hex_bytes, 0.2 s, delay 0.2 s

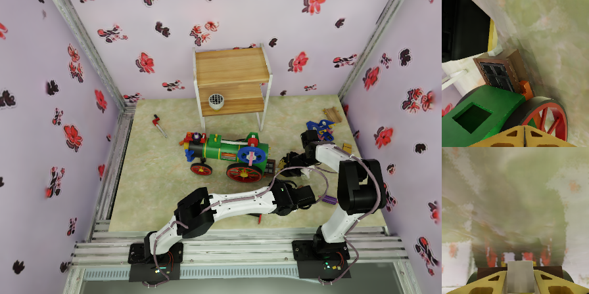R 235 920 449, -57 82 9, -16 -1 -99, 14. L 179 843 343, 5 75 66, -45 61 -66, 0. Camera 961, -2 85 53, 100 2 0

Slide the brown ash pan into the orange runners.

7D680381F800800800DF1800800800800800800FFF
